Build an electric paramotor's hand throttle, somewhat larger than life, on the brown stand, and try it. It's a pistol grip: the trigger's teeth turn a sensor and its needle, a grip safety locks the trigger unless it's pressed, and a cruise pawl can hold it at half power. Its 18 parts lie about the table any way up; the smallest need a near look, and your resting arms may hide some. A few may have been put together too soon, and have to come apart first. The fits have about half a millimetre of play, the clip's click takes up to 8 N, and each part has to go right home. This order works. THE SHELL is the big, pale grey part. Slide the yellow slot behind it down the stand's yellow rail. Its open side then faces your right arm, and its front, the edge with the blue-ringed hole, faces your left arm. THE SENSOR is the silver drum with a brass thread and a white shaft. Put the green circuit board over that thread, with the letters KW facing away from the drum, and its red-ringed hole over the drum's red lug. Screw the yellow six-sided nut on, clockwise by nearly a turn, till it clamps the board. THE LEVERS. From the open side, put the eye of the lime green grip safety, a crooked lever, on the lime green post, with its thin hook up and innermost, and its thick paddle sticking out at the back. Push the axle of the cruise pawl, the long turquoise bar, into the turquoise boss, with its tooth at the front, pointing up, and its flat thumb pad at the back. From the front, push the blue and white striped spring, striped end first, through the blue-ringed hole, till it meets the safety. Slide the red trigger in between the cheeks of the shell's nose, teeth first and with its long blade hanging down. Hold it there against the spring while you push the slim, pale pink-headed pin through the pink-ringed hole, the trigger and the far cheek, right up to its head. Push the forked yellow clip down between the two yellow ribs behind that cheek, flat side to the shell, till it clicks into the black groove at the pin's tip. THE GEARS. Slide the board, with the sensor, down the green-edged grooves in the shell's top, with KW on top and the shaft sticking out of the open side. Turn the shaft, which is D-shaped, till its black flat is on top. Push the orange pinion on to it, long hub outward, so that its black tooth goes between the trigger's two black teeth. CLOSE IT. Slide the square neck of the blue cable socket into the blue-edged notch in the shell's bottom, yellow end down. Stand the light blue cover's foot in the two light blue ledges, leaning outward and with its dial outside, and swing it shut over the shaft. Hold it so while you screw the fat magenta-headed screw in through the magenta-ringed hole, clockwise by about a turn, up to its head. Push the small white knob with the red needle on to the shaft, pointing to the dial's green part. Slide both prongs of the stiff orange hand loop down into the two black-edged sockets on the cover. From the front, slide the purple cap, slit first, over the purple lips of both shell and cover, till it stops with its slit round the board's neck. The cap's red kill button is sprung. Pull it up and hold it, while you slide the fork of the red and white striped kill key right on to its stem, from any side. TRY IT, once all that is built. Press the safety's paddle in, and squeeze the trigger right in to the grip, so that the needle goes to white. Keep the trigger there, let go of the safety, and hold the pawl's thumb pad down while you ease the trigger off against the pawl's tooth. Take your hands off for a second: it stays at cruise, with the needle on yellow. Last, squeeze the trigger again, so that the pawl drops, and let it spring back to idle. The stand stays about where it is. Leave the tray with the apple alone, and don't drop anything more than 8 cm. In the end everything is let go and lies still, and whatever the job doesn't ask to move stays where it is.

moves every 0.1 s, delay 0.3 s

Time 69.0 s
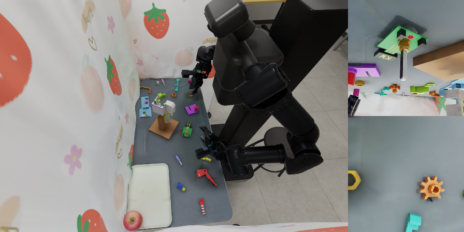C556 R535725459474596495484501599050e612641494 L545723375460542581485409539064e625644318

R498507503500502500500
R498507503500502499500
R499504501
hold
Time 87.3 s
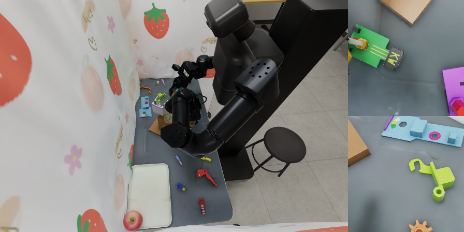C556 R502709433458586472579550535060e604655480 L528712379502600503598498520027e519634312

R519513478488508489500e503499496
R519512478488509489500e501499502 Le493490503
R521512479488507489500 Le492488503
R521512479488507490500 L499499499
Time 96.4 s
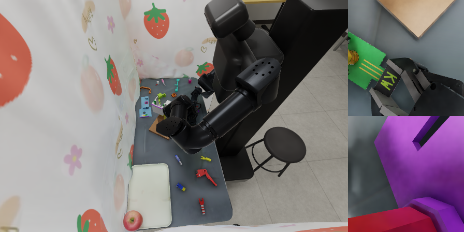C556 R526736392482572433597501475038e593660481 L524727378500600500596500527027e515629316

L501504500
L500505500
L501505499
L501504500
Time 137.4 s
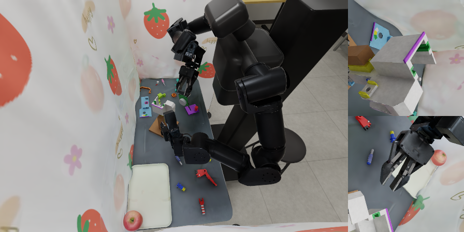C556 R512655391469572438421518559038e517637502 L491686366470552580594500535024e591657306

R487467498502495508490
R485463498500499503490
R485466497
R478471497e487469501
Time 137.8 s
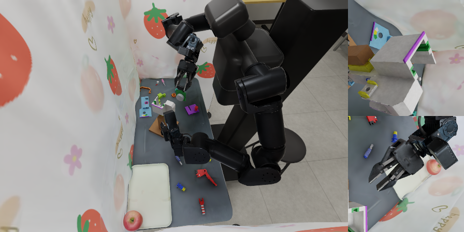C556 R510646391469571437411502546038e508628498 L491686366470552580594500535024e591657306

R473473497e489468502
R473477500
R471494499
R468509498
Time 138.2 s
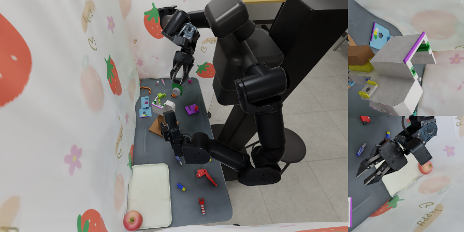C556 R504634390470570436410502544038e502618497 L491686366470553580594500535024e591657306

R471513499
R475518499
R477522498
R481522499
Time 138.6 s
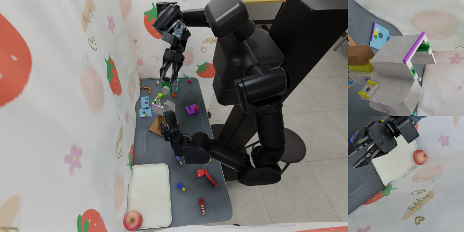C556 R493633390468570436411500545038e501615497 L491686366470553580594500535024e591657306

R489513499
R494512499
R496514499
R498515500
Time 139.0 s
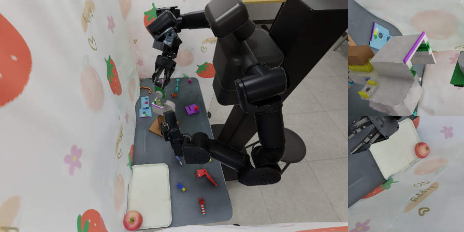C556 R484640389468570436411500545038e503620497 L491686366470553580594500535024e591657306

R499512500
R498510500
R498508500
R498508500
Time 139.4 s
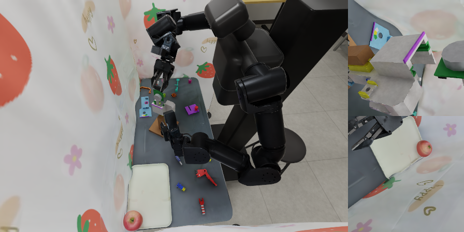C556 R483645389468570436411500545038e504623497 L491686366470553580594500535024e591657306

R498508500
R498508501
R499506501
R499503501
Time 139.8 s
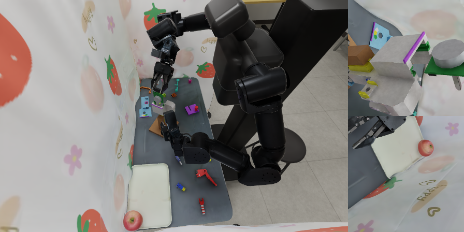C556 R482649389468570436411500545038e505625497 L491686366470553580594500535024e591657306

hold
hold
hold
R499503500
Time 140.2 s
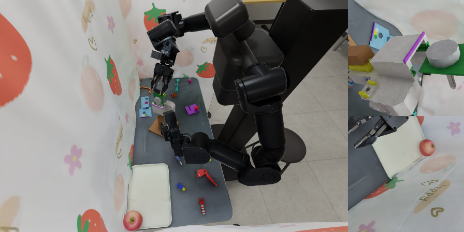C556 R482650389468570436411500545038e506626497 L491686366470553580594500535024e591657306

R500506500
R501505500
R501504500
R500503500
R500503500
R500502500
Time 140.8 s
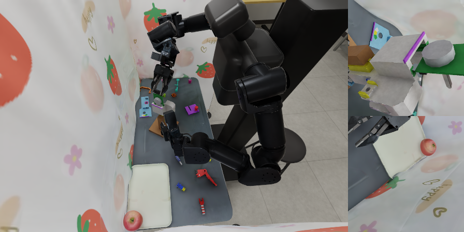C556 R482652389468570436411500545038e507627498 L491686366470553580594500535024e591657306

R500502500
R500502499
R501505499
R501507499
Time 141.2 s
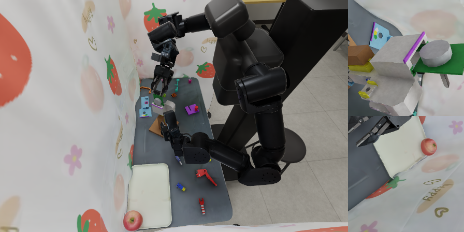C556 R482653389468570436411500545038e507628498 L491686366470553580594500535024e591657306

R501507500
R500507500
R500507500
R501507500
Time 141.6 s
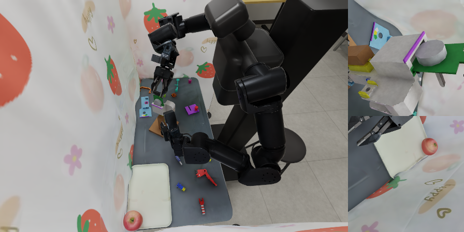C556 R482655389468570436411500545038e508629498 L491686366470553580594500535024e591657306

R501507500
R500507500
R500506500
R501507500
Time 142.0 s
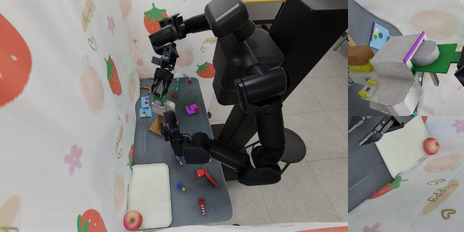C556 R481658389468570436411500545038e509630498 L491686366470553580594500535024e591657306

R500508500
R501507500
R501506500
R500507500
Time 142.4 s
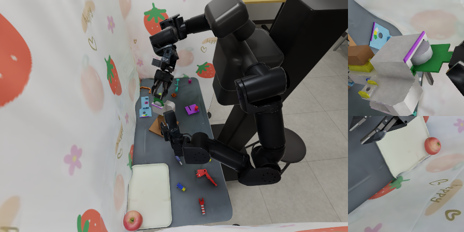C556 R481660389468570436411500545038e510631499 L491686366470553580594500535024e591657306

R500507500
R501507500
R500507499
R500507500
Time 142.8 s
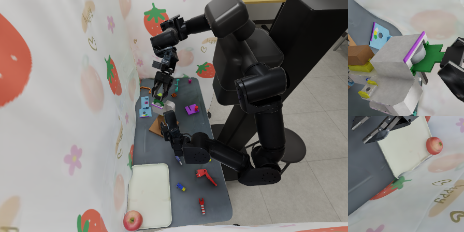C556 R481663389468570436411500545038e511632499 L491686366470553580594500535024e591657306

R500507500
R501508500
R501507500
R501505500
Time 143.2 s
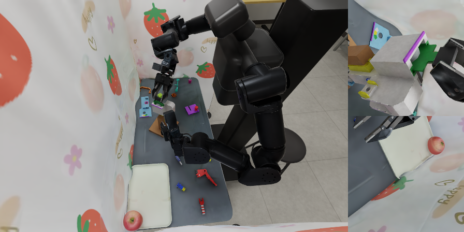C556 R481665389468570436411500545038e512633499 L491686366470553580594500535024e591657306

R500504500
R500504500
R500503500
R500503500
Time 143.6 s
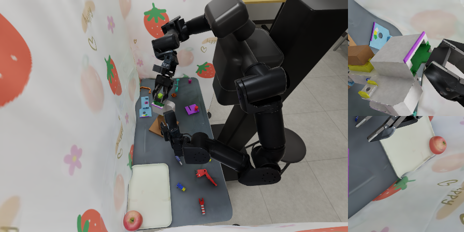C556 R482668389468570436411500545038e513634500 L491686366470553580594500535024e591657306

R500503500
R500502500
hold
hold
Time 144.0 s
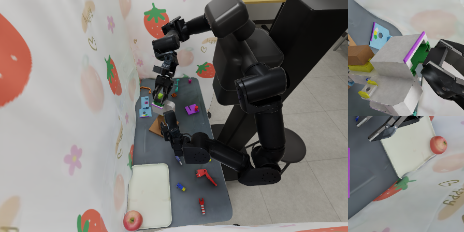C556 R482669389468570436411500545038e513635500 L491686366470553580594500535024e591657306

hold
Re507513494
Re513525488
Re516530483
Re517531481
Re519532477
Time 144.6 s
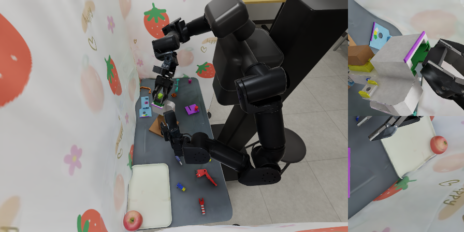C556 R481669389468570436411500545038e515637498 L491686366470553580594500535024e591657306

Re521533474
Re523533471
R499501502e521529473
R499501502
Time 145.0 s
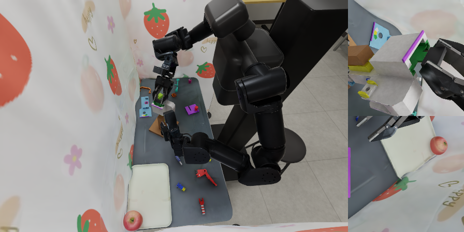C556 R482669388468570436410499545038e519647492 L491686366470553580594500535024e591657306

R500501503
R500502504
R499502504
R499502504
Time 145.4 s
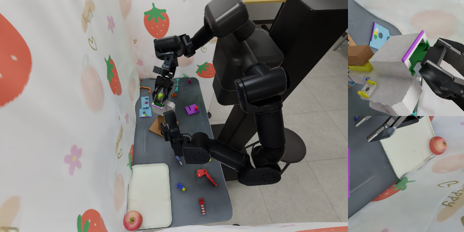C556 R481669388467569436411500545038e523653486 L491686366470553580594500535024e591657306

R499502504
R499502504
R499502504
R500501502500501500516
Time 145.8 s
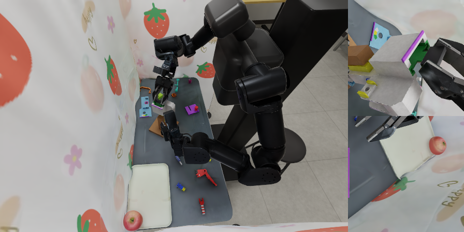C556 R481669388467569436411500545038e523653486 L491686366470553580594500535024e591657306

R500501501500500500516
R505489515500503498513e505504498
R507478532501507498500e506503502
R501484533498512497500
R495497530497516497500
R495514529497517496500e536507524
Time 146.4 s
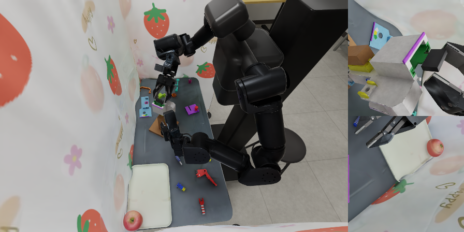C556 R485665390468569435412503547052e524652488 L491686366470553580594500535024e591657306

R494523529496517496500e543507526
R496529532498517495500
R497529531499517493500
R496529531499517493500
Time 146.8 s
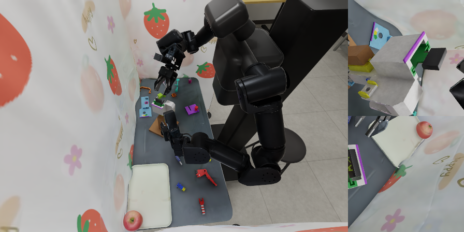C556 R483663399458566438425512565053e531652496 L491686366470553580594500535024e591657306

R496528531499517493500
R497529532500517493500
R497529532501517492500
R498529531502517491500
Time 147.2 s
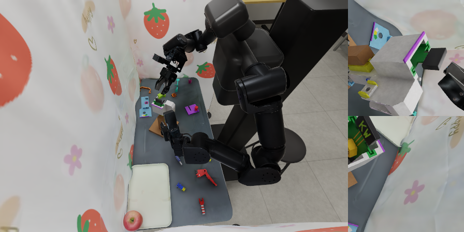C556 R481671408450568446445523580053e545654502 L491686366470553580594500535024e591657306

R498528530501516492500
R497528530501516492500
R498529532502516491500
R498527531502516490500
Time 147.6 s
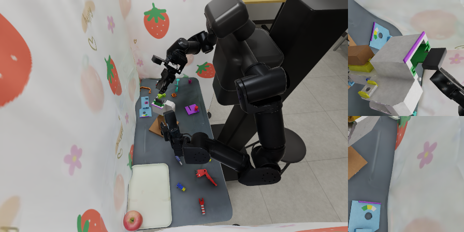C556 R479680418447574458470530590053e555656502 L491686366470553580594500535024e591657306

R498527532502515490500
R498526531502515491500
R498526531502515491500
R499526529502515490500
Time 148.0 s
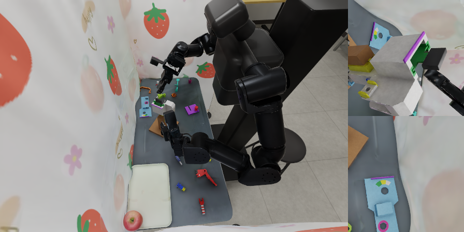C556 R478690427451582470497533594053e560659499 L491686366470553580594500535024e591657306

R499526531503514490500
R499525529503514490500e504504493
R498524530503514490500e502503495
R498524529503512490500
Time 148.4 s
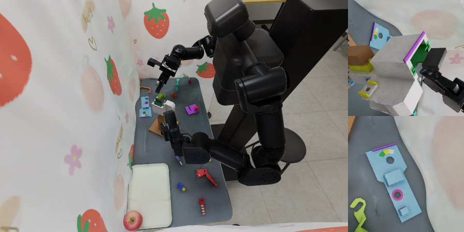C556 R476699437459590482524529593053e562660496 L491686366470553580594500535024e591657306

R497524528502513490500
R497524526502513490500
R498524526502512490500e493501498
R498524523501511490500e491498502
